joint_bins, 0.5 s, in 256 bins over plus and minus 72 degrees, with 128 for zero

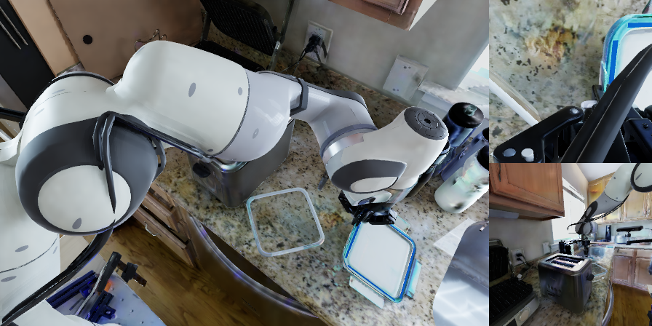R joints 9 30 -40 -104 24 124 129, 573 -285 100, 0 1 -100, 15 -99 -1, 2. Camera 159 -279 790, 44 36 -82, 63 -78 0

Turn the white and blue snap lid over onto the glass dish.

121 126 124 152 123 103 127 1
